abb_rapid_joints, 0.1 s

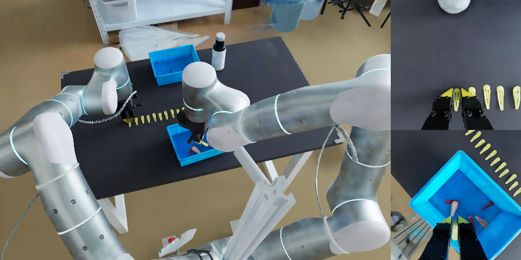R joints 63 -50 -24 121 -17 44 10, 453 -12 97, -1 -1 -100, 76 -65 0, 8. L joints -15 -54 29 80 27 38 -12, 679 248 13, 0 0 -100, -4 -100 0, 12. Camera -108 146 1091, 52 -13 -85, -25 -97 0
T_ROB_R: MoveAbsJ [63.4,-50.4,-24.1,121.0,-17.4,43.7,9.9], vmax, fine, tool0;
T_ROB_R: g_MoveTo 8.2;
T_ROB_L: MoveAbsJ [-15.3,-53.7,29.1,80.0,26.6,37.6,-12.0], vmax, fine, tool0;
T_ROB_L: g_MoveTo 11.9;

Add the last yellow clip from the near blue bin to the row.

T_ROB_R: MoveAbsJ [63.6,-50.2,-24.0,120.9,-17.3,43.5,9.8], vmax, fine, tool0;
T_ROB_R: g_MoveTo 1.4;
T_ROB_L: g_MoveTo 6.6;
